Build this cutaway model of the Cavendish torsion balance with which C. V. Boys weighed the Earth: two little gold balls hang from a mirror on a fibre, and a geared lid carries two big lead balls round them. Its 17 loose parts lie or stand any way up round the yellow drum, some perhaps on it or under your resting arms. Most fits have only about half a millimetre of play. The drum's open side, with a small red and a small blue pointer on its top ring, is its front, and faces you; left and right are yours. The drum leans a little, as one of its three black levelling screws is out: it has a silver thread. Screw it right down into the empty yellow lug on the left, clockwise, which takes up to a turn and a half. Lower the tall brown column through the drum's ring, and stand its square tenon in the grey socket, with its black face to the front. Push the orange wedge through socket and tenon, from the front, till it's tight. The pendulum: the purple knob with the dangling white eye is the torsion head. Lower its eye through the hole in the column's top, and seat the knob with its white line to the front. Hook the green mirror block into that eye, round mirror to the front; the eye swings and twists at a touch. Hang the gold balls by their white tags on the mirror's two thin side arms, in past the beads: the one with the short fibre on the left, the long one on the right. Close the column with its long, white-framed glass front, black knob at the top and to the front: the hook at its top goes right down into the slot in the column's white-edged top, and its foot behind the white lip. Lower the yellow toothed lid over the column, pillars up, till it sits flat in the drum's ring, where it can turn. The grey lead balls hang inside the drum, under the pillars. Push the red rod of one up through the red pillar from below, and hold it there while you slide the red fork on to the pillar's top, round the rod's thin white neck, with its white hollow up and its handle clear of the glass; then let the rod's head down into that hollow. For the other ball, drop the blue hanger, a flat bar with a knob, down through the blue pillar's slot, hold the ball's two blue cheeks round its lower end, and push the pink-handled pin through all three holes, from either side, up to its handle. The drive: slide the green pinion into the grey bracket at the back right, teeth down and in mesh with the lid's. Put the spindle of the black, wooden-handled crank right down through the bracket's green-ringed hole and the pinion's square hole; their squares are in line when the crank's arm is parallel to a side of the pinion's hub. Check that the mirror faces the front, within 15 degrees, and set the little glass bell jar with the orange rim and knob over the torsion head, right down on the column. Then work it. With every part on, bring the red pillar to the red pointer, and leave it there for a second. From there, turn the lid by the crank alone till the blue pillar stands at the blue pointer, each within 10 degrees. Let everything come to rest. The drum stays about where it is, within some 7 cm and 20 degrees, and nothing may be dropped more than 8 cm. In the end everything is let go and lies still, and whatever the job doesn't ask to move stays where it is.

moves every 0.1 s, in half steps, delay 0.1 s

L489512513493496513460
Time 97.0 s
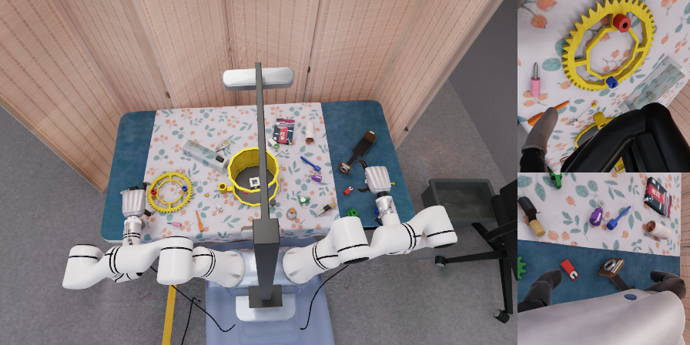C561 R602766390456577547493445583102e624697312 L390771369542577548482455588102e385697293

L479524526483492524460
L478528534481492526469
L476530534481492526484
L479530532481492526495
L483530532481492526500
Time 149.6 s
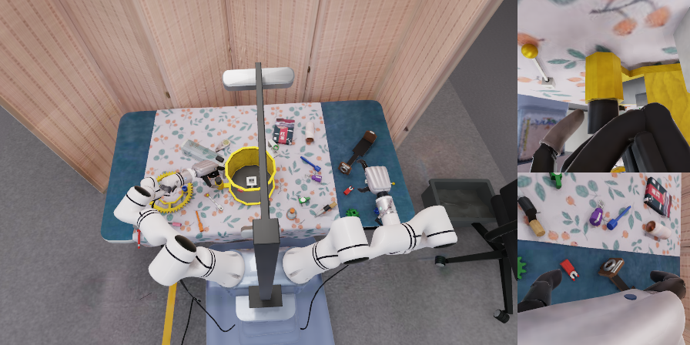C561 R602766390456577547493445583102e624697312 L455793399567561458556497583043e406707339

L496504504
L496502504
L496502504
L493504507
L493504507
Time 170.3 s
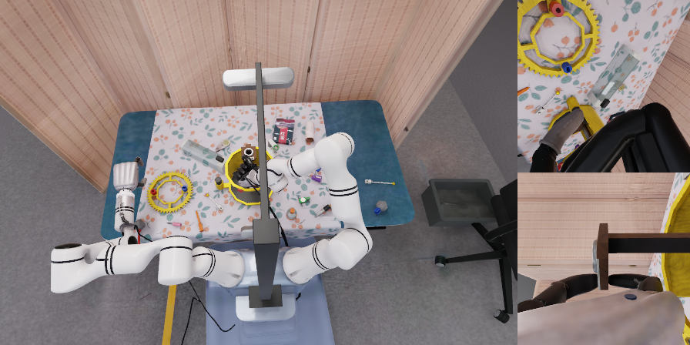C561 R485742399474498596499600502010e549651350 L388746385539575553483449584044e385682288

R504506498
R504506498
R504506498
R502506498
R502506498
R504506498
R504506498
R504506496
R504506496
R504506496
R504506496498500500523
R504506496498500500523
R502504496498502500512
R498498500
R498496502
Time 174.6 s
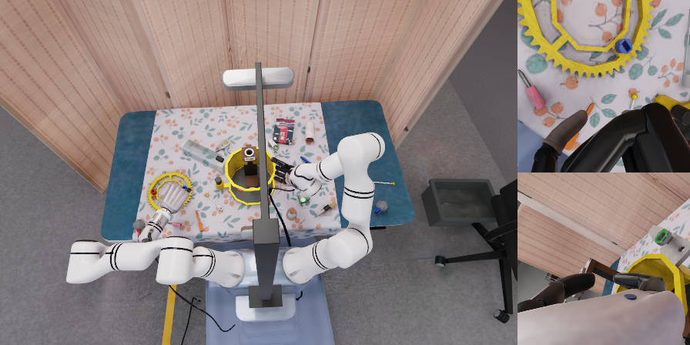C561 R516744398435502576541586532021e564645345 L421781372513596524557473577035e385698295

R561514532510488483500 L525524474497520514500
R562518525508488483500 L523522474497518514500
R566520523510488483500 L523524470495520514500
R570520523510488481500 L525522468495522512500
R545514511505494488500 L514512481497514508500
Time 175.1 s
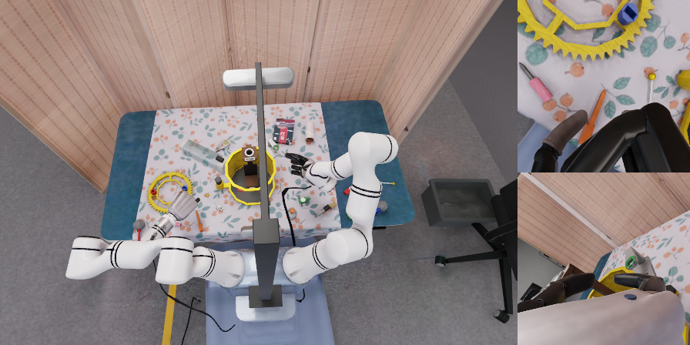C561 R531748406427507568549575545021e573648347 L427787365505598519573483566035e385697298

R545514509505494488500 L512512479499512508500
R557518508510488485500 L517516472499518512500
R575522510510490481500e554528502 L524522464495522514500
R548516505505494488500 L514512479497514508500
R544512503507494491500 L515512475497514508500
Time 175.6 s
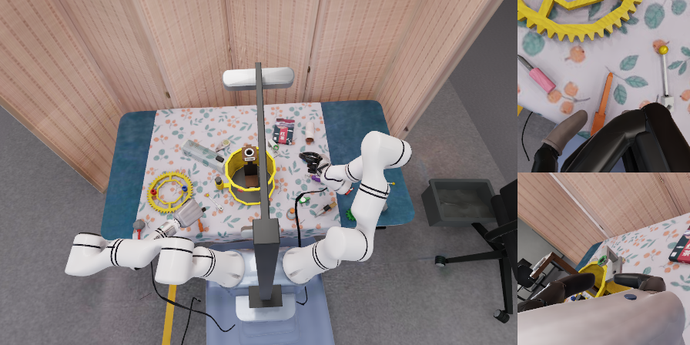C561 R545752408423511563554565554021e583653348 L431790359500599517582491556035e385697300

R556514500512488483500 L518516466499520512500
R569520497510490481500 L520518462497520512500
R565520491510488479500 L523518456497524512500
R570516487515484475500 L526520446497528514500
R553514489510490481500 L518516460497520512500
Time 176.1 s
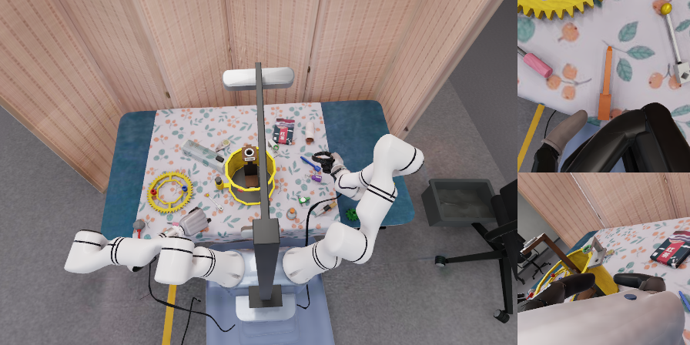C561 R559755407418518554555548568021e592658347 L437795349492598516592501538035e385696301

R550512485510490481500 L508506483498508504500
R552506483515484475500
R558506480517486470500
R548500481517484470500
R538494482517484472500
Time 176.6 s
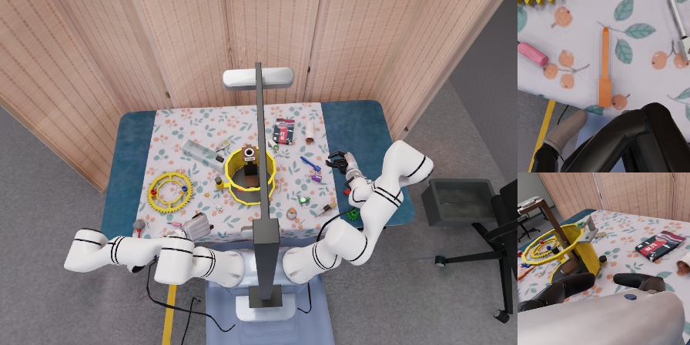C561 R571756404417530546554525581021e599664345 L438796347491598515594503535035e385696302

R536492484517484472500
R530488485517486472500
R528484487517486470500
R525484493517486472500
R525486495517486472500
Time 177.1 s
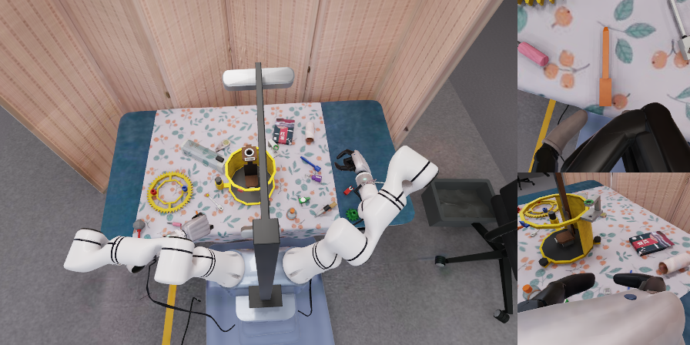C561 R578752401420545540544497590021e603668343 L438796347491598515594503535035e385696302

R532488503517486470500
R535490508517486470500
R541494512517486470500
R543496513517486470500
R543496513517488468500
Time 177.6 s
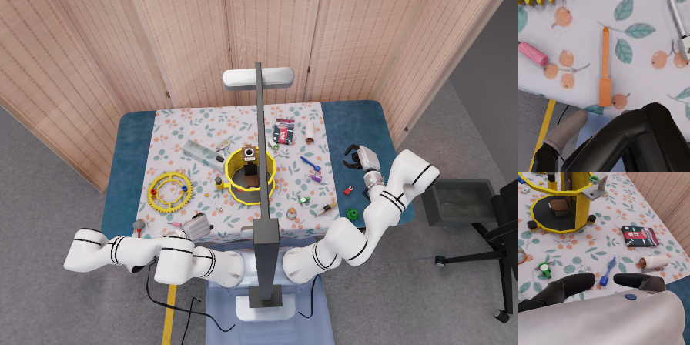C561 R587750403430560539527472592021e606671342 L438796347491598515594503535035e385696302

R541494512515488467500
R523498506508492483500e511506491
R522496504508494483500e511506489
R526494505510492479500
R525492507510492481500
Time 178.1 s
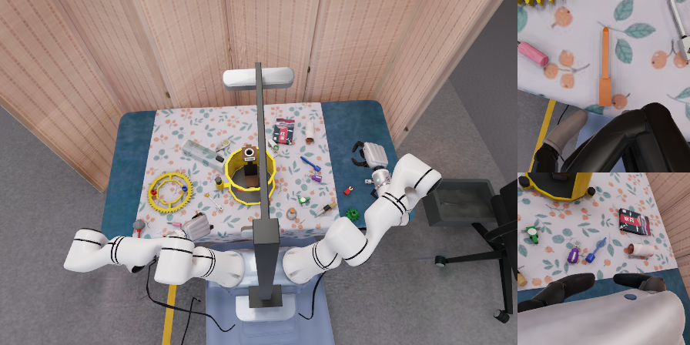C561 R594748405439569540513459590021e608673341 L438796347491598515594503535035e385696302

R516500502505496488500
R512498501505498490500
R514498501505496488500
R516496502505496488500
R516498500505496488500
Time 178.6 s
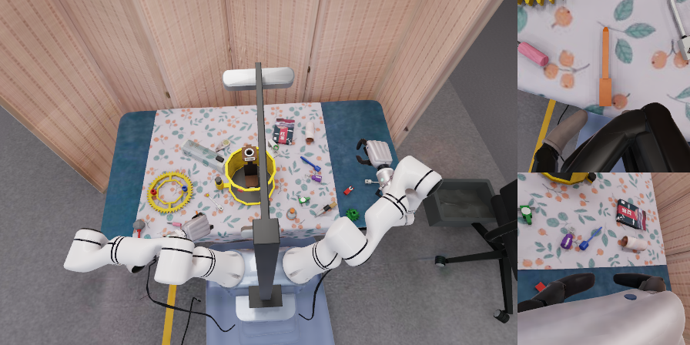C561 R598747407446573542504452588021e609675341 L438796347491598515594503535035e385696302

R514498499505496488500
R514498499503498488500
R508498499501498494500
hold
hold
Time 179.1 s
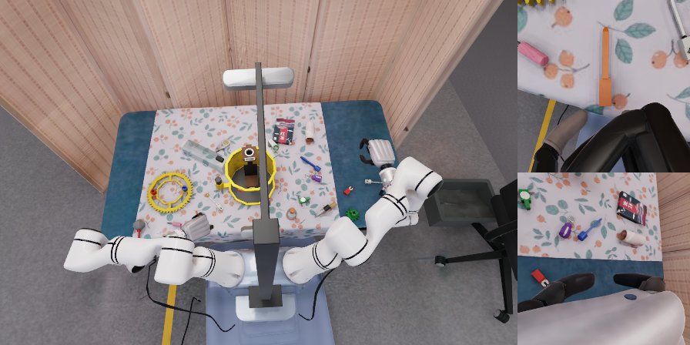C561 R600746407450575543499450586021e609676340 L438796347491598515594503535035e385696302

hold
hold
L498520504
L497536506502500502500
L504534504
L502528504
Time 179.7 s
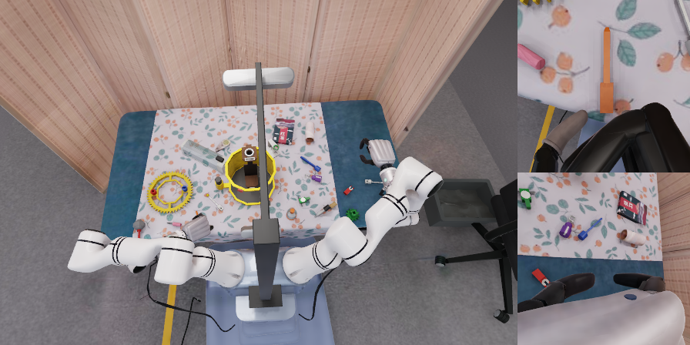C561 R600746407450575543498450586021e609675340 L437801347490598516594504535035e386700302

L499524506
L502518504
L504514504
L502510502
L502510502
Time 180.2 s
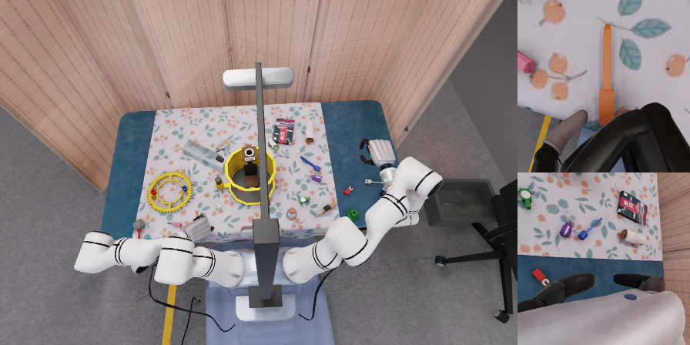C561 R601746407450575543498450586021e609675340 L436806348490598516593504535035e386705303

L502512502
L504514502
L504508500
hold
hold
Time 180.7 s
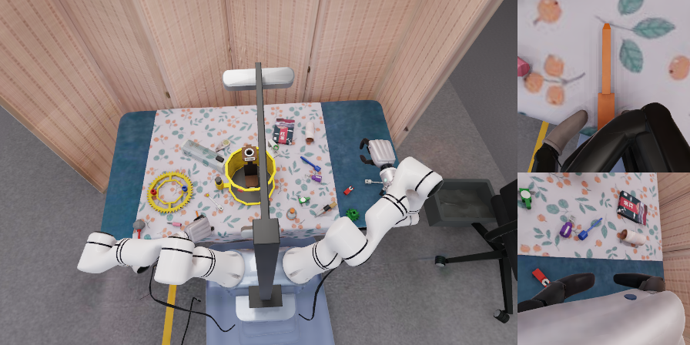C561 R601746407450575543498450586021e609675340 L436808349490598516593504535034e387707303

hold
L502502500500500500467
L500502500500500500467
L500500500500500500490
L500500500500500500490
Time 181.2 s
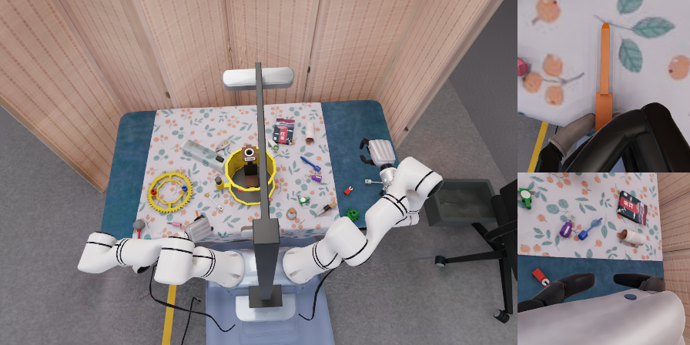C561 R601746407450575543498450586022e609675340 L436808349490598516594504535015e387706303

L500500500500500500490
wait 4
L500478500500500500506
L500454500
L506466503
L512486505502502502500
L514494505
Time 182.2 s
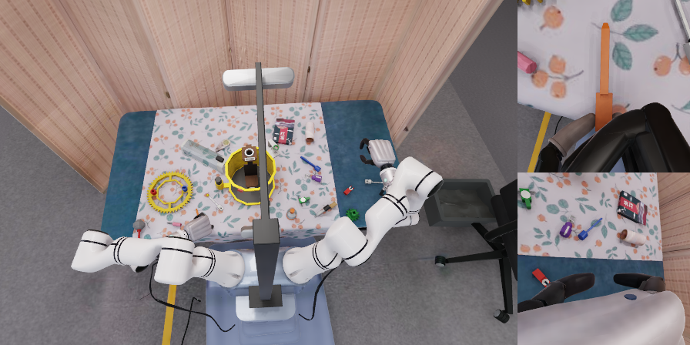C561 R601746407450575543498450586022e609675340 L439801349491598517594503534015e386702303

L512494505
L510496505502502502500
L510496505
L510496503
L510496503500502500500
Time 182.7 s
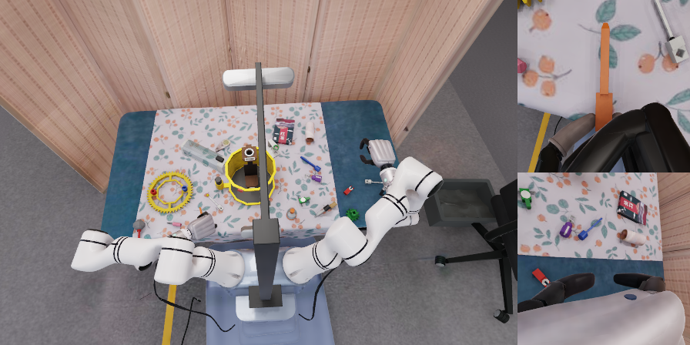C561 R601746407450575543498450586022e609675340 L443800350491598518594503533015e386701303

hold
hold
hold
hold
hold
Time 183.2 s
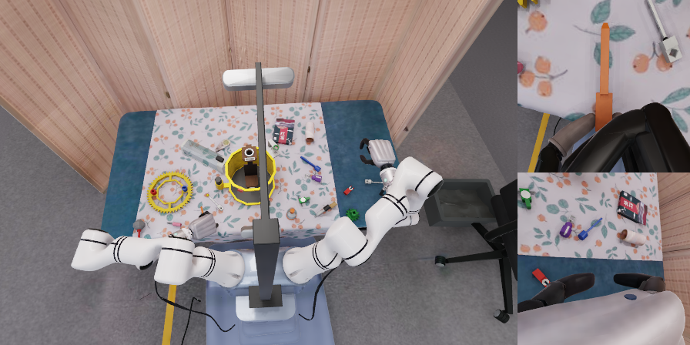C561 R601746407450575543498450586022e609675340 L443800350491598518595503532015e386702304

hold
hold
L529500507502504500500
L557500514506508501500
L573500518506508499500
L543502509
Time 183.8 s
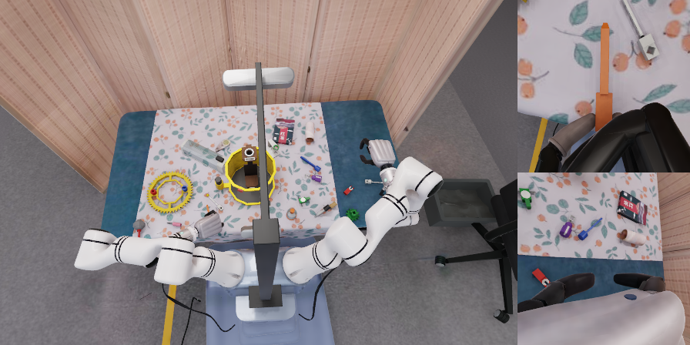C561 R601746407450575543498450586022e609675340 L452799352491597522596503528015e387705305

L543502509502504498500
L557504514504508500500
L573500516504510498500
L543500509
L544502507502504498500
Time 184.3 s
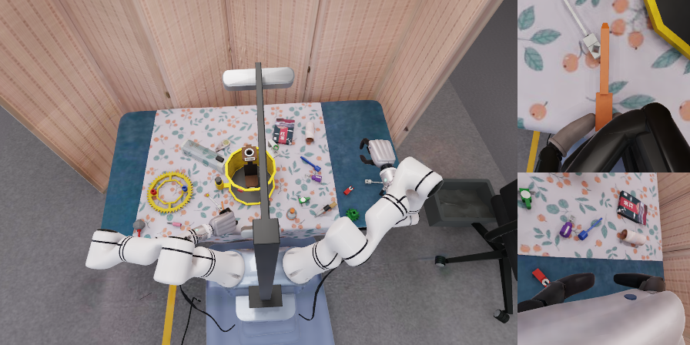C561 R601746407450575543498450586022e609675340 L465799355493596525598501522015e389712306

L559504512506506501500
L573500514506508499500
L543502509
L543502509502504498500
L559502512504508498500
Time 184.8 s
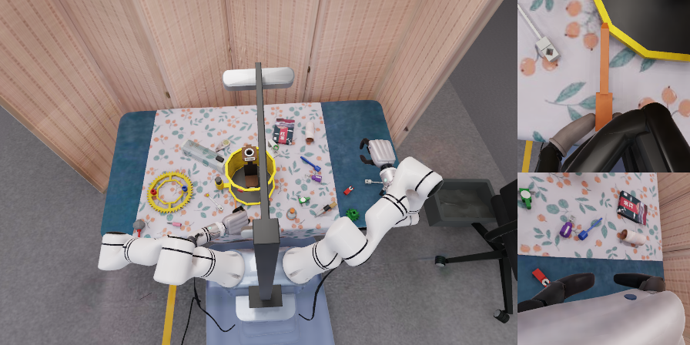C561 R601746407450575543498450586022e609675340 L478800358494595531599501516015e393720307

L573502514504510498500
L541502508
L535508516500504500500
L540514526502504500500
L538508524504504498500
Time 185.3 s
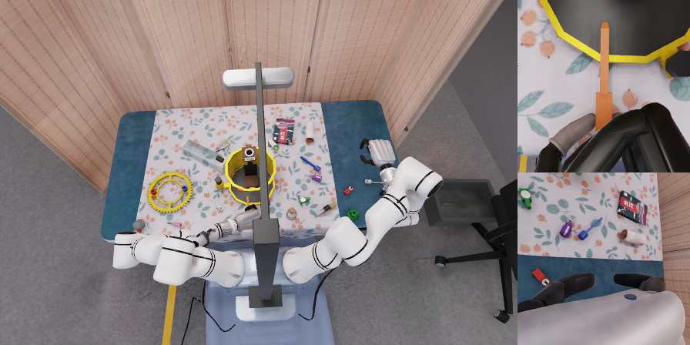C561 R601746407450575543498450587022e609675340 L491801363497594534599500510015e398727311

L518512524
L503512528
L501508528
L502506520
L502502516
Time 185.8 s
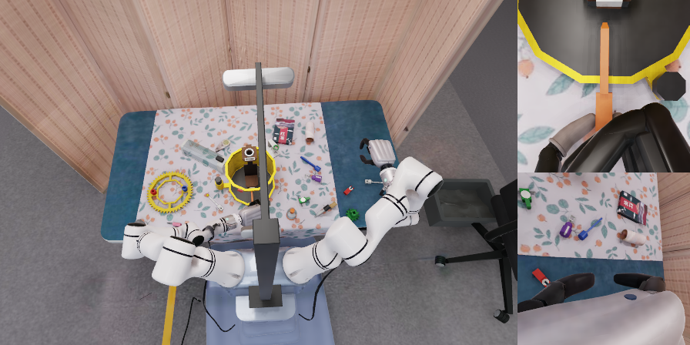C561 R601746407450575543498450587022e609675340 L493805369497594534600500509015e402728318

L503500514
L501500514
L501500514
L500500516
L501500512
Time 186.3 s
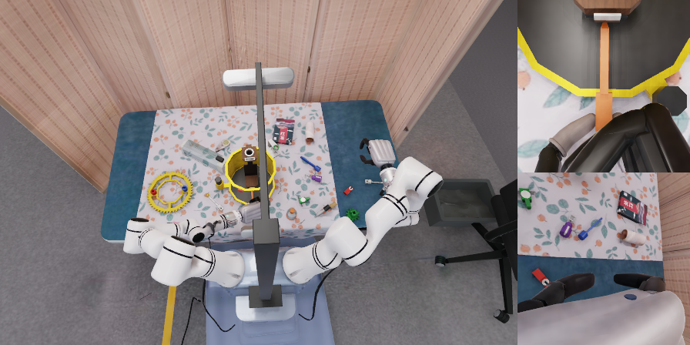C561 R601746407450575543498450587022e609675340 L493805372497594534600500509015e404728321

L500500504
hold
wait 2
L497500506
L497498510
L497498514
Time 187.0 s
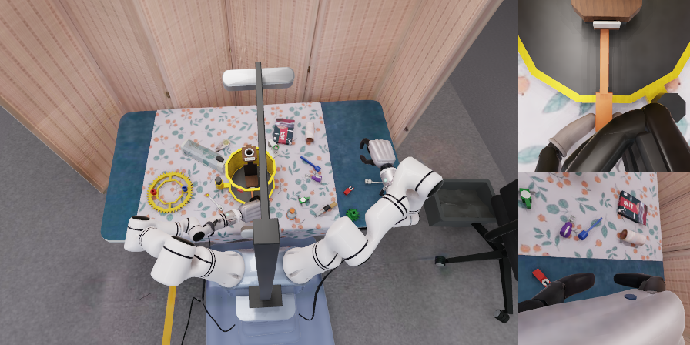C561 R601746407450575543498450587022e609675340 L493805373497594534600500509015e404727323

L499500514
L498500516
L498498516
L499500512
L499500512
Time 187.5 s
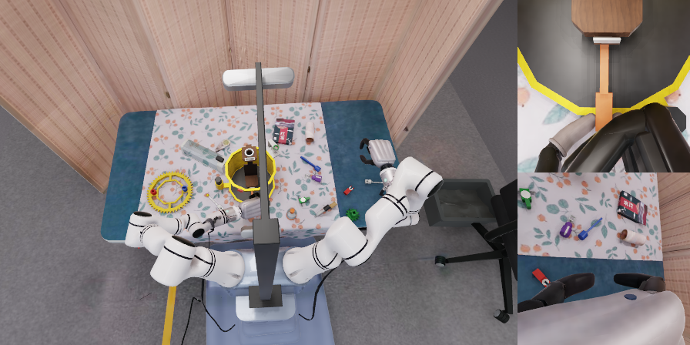C561 R601746407450575543498450587022e609675340 L493805377497594534600500509015e405726326

L496500516
L496500516
L497500512
L495500508
L495500508
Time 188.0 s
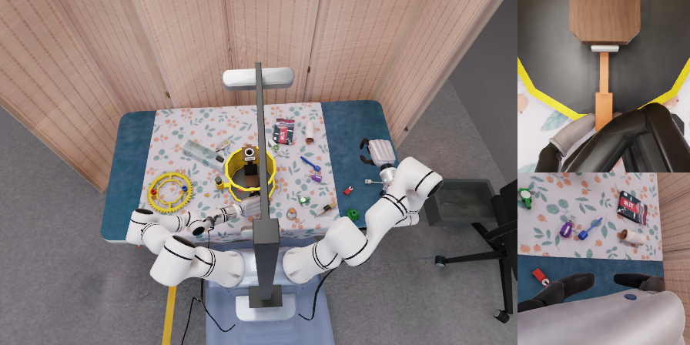C561 R601746407450575543498450587022e609675340 L493805378498594534600499509015e406725328

L495500508
L495500508
L495500508
L495500508
L495500508
L495500508
L495500508
L495500508
L495500506
L495500506
L495500506500498500523
L495500506500498500523
L495502506500498500511
L496504502
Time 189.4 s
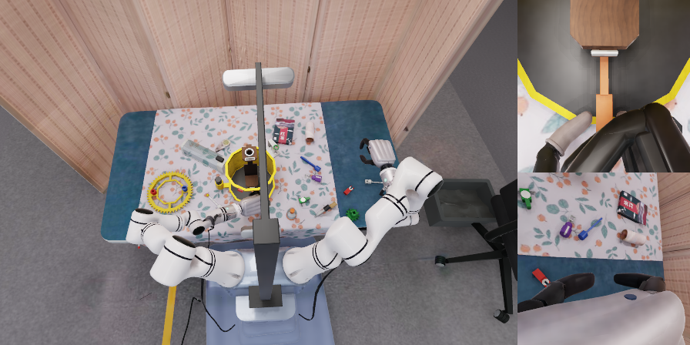C561 R601746407450575543498450587022e609675340 L493804379498594535600498509026e406725328

L496504500
L496504500
L496504500
L496504500
L496504500
L496504500
L496504500
L496504500
L496504500
L496504500
L496504500
L496504500
L496504500
L496504500
L496504500
L496504500
L497502490500500500500
L498500482500500498500
L502498478498500496500
L506498483
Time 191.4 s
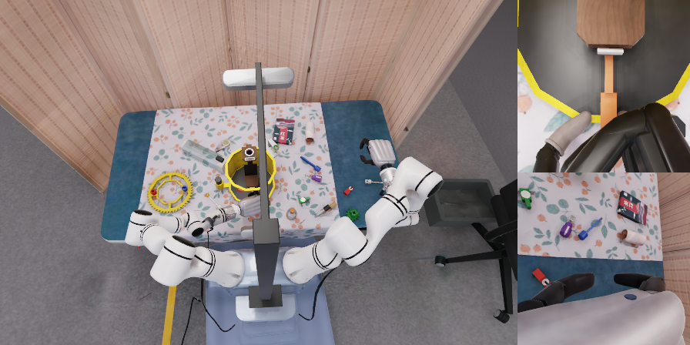C561 R601746407450575543498450587022e609675340 L492804378499594535599497510026e406726327

L506500483501502492500
L508498483501504488500
L510498483501504488500
L514494485503504488500
L513494487503504490500
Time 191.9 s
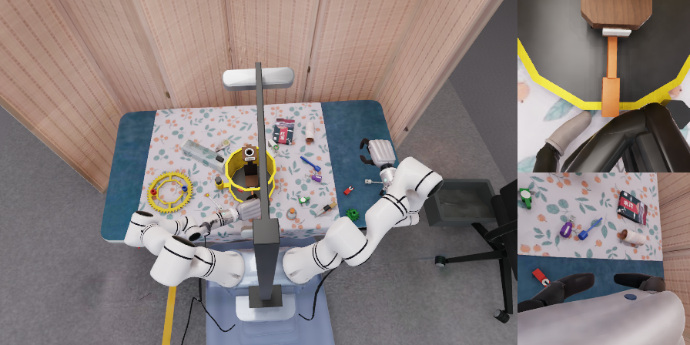C561 R601746407450575543498450587022e609675340 L492805374506594535599491509026e406726326

L511494493501502494500
L508492497
L510492497
L510492497
L508492497
L508492497
L510492497
L510492497
L508492497
L508492497
L508492497
L508492497
L508492497
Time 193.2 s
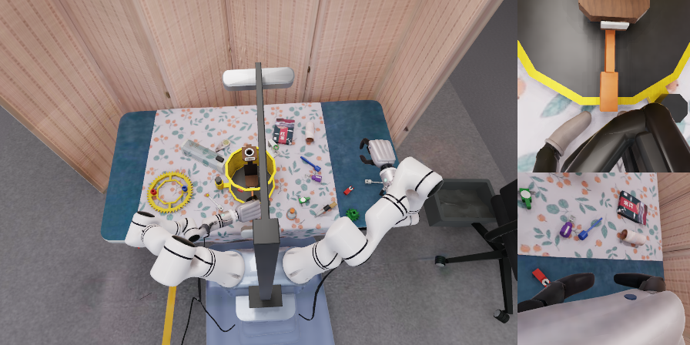C561 R601746407450575543498450587022e609675340 L492805373508594535599489508026e406727326

L506494499
L504496500
L504498500
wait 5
L500498502500500500470
L500498502500500500470
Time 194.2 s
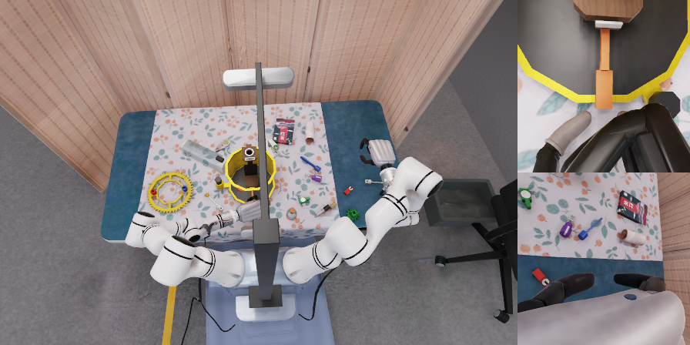C561 R601746407450575543498450587022e609675340 L493805373508593535599488508008e406727326

L500500500500500500495
hold
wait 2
L499502506
L499506512
L500504516
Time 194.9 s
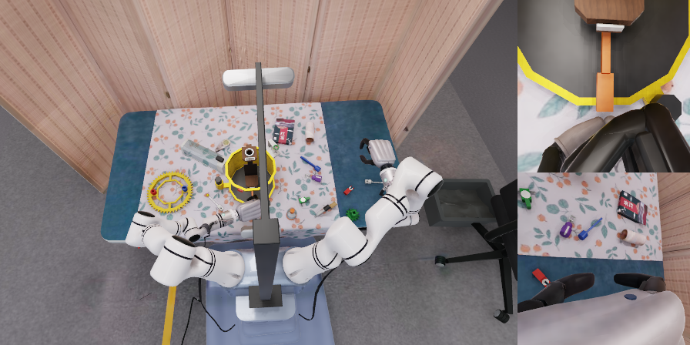C561 R601746407450575543498450587022e609675340 L493805375508593535599488508000e407727327

L500502518
L500500522
L500500524
L501500524
L499500526
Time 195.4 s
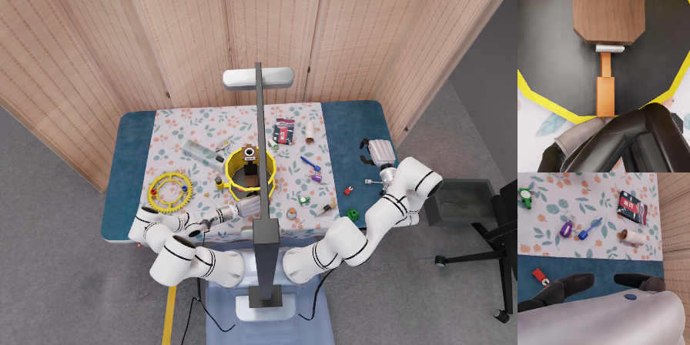C561 R601746407450575543498450587022e609675340 L493805380509593535599487507000e409726330

L496502518
L497502514
L497502514
L499502512
L499502510
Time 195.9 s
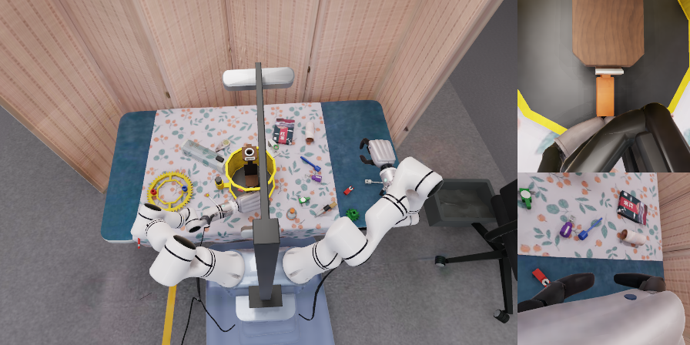C561 R601746407450575543498450587023e609675340 L493805383509593535599488508000e411726332

L497502514
L494502516
L494502517
L492502515
L493502511
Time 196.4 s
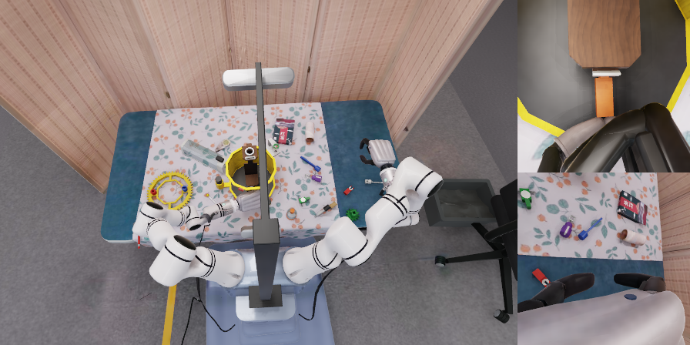C561 R601746407450575543498450587023e609675340 L493805385510593534599487507000e412726334

L491502509
L491502509
L491502511
L491502511
L491502509
L493502509
L493502509
L491502509
L491502509
L491502509
L491502509
L493502513
L494502517
L494502521
L494502521
L492502517
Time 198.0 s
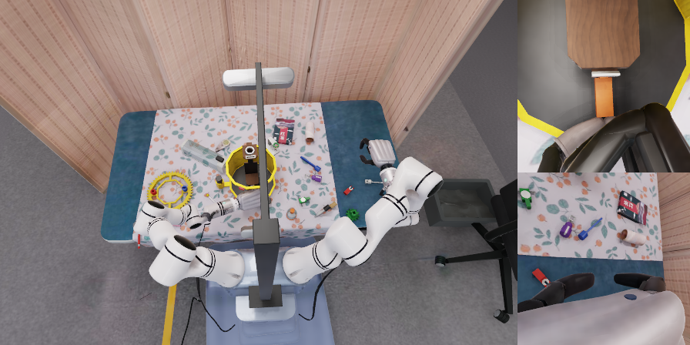C561 R601746407450575543498450587023e609675340 L494805386510593534599487506000e413725334

L492502515
L493502513
L491502513
L491502513
L491502511
L491502511
L491502511
L491502511
L491502511
L491502511
L491502511
L491502511
L492502515
L492502519
L492502521
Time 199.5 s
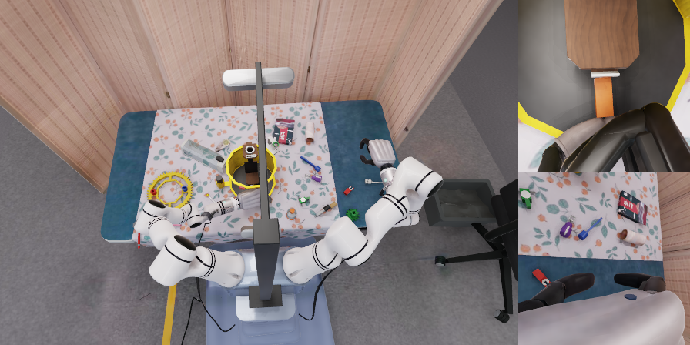C561 R601746407450575543498450587023e609675340 L494805387510593534599487506000e414725335

L492502521
L492502521
L492502521
L492502517
L491502513
